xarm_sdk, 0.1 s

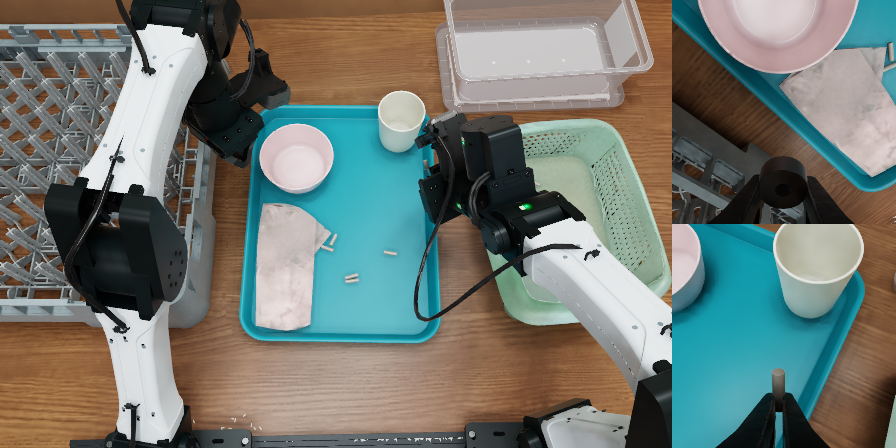R 366 -115 133, 61 30 -74, 43 -90 -1, 4. L 392 157 158, -13 -11 -99, -70 -70 17, 21. Camera 9 19 868, 36 1 -93, -2 -100 -1
right.set_servo_cartesian([365.6, -114.6, 133.3, -178.9, -42.5, 24.4])
right.set_gripper_position(39)
left.set_servo_cartesian([391.8, 157.1, 158.0, 170.4, 0.8, -45.1])
left.set_gripper_position(192)

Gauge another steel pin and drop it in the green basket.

right.set_servo_cartesian([367.8, -192.0, 145.2, -183.9, -35.2, 21.7])
right.set_gripper_position(0)
left.set_gripper_position(0)
